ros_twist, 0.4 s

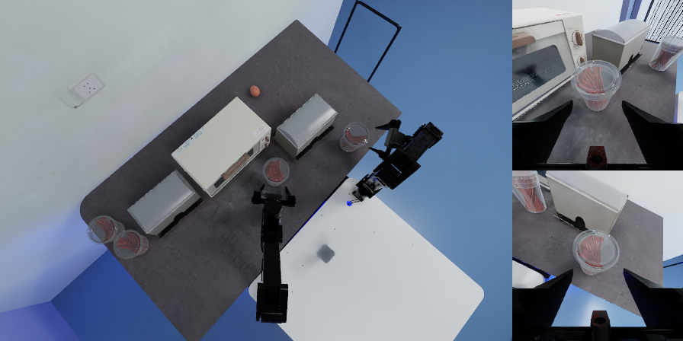R 118 -469 148, 74 15 -66, 38 -90 22, 87. L 275 -31 123, 51 -69 -52, -80 -59 1, 87. Camera 154 203 1314, 18 -19 -96, -72 -69 0

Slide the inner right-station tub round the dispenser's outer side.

right_twist: {linear: {x: -0.045, y: 0.000, z: -0.117}, angular: {x: 0.35, y: -0.32, z: -0.25}}
right_gripper: {position: 0.088}
left_twist: {linear: {x: -0.024, y: 0.048, z: -0.113}, angular: {x: -0.07, y: -0.04, z: -0.03}}
left_gripper: {position: 0.088}
